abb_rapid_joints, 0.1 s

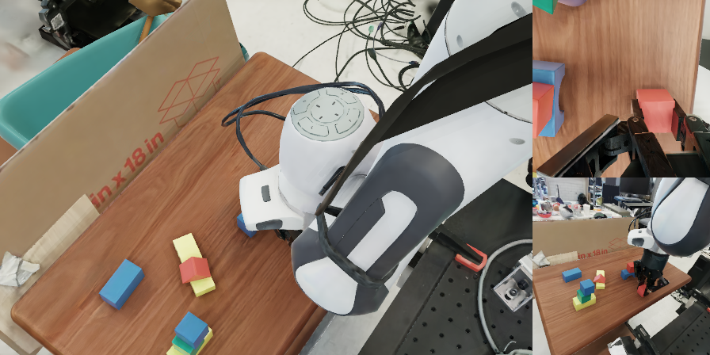R joints 5 29 -2 -140 2 170 -90, 466 18 21, 0 0 -100, -100 -3 0, 29. Camera 291 331 836, 32 -40 -86, -78 -62 0
MoveAbsJ [5.0,28.9,-2.5,-140.2,2.0,169.5,-90.4], vmax, fine, tool0;
g_MoveTo 28.6;

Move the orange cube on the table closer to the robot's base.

MoveAbsJ [4.0,28.9,-1.8,-140.0,2.3,169.0,-91.1], vmax, fine, tool0;
g_MoveTo 50.9;
